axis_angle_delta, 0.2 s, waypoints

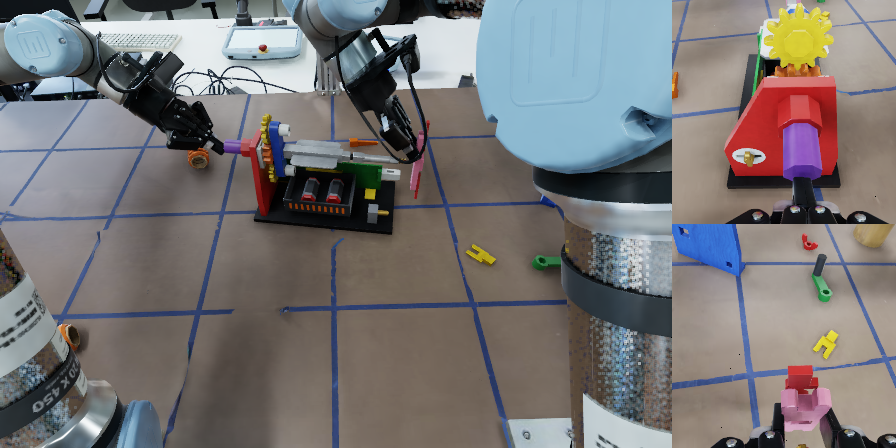R 533 -153 169, -24 -57 -78, -97 17 17, 28. L 589 214 145, -14 -73 -67, -98 19 0, 0. Camera -16 -11 612, 65 0 -76, -2 -100 -2

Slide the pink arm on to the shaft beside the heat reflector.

right position: 0.1 0.7 -0.3; rotation: -0.03 -1.00 -0.08 0.5; gripper: 0.0
left position: 0.0 0.0 0.0; gripper: 0.0
